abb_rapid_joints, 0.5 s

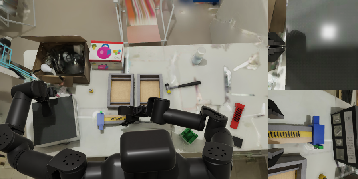R joints -39 -27 78 -105 -22 43 23, 294 107 81, 0 66 -75, 100 2 1, 63. L joints -46 66 -53 -71 -87 -58 -18, 448 508 118, 30 5 -95, -17 99 0, 7. Camera 36 23 1308, 33 0 -94, -3 -100 -1
T_ROB_R: MoveAbsJ [-39.2,-26.9,78.2,-105.1,-21.7,42.6,22.9], vmax, fine, tool0;
T_ROB_R: g_MoveTo 63.4;
T_ROB_L: MoveAbsJ [-46.3,66.3,-52.7,-70.7,-86.9,-58.0,-18.3], vmax, fine, tool0;
T_ROB_L: g_MoveTo 6.9;

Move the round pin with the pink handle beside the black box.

T_ROB_R: g_MoveTo 63.9;
T_ROB_L: MoveAbsJ [-47.6,68.0,-51.4,-72.8,-84.4,-60.5,-20.5], vmax, fine, tool0;
T_ROB_L: g_MoveTo 0.0;
